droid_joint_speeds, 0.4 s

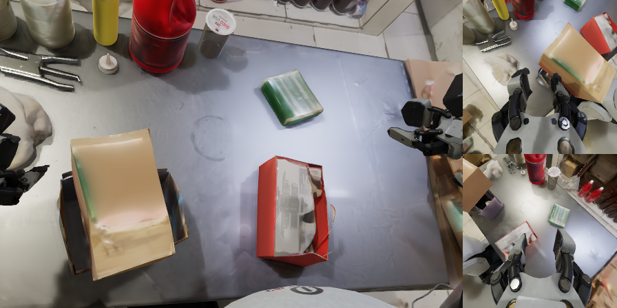R joints -84 -25 115 -119 1 -23 74, 402 -291 324, 53 59 -61, 74 -68 -1, 55. L joints 106 -48 -131 -128 4 -26 -80, 332 321 261, 52 -54 -66, -60 -78 16, 41. Camera 139 210 857, 32 -30 -90, -7 -95 29

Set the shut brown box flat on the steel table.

[0.21, 0.88, -0.46, 0.08, 0.69, -0.65, -0.43, 0.97, 0.42, 0.47, 0.02, 0.10, -0.66, -0.47, -0.11, 1.00]
